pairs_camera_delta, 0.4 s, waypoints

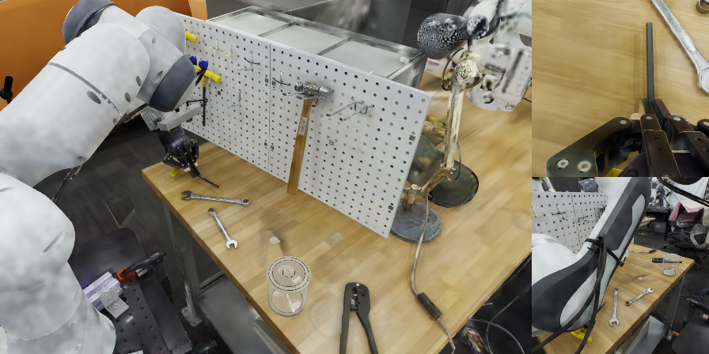R -216 -14 1156, 49 85 22, -61 51 -61, 7. Camera 756, 0 -77 -64

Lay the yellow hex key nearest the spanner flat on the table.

position x=-1 y=+0 z=+0 rotation rx=+0.0 ry=+0.0 rz=+0.1 grip=+27
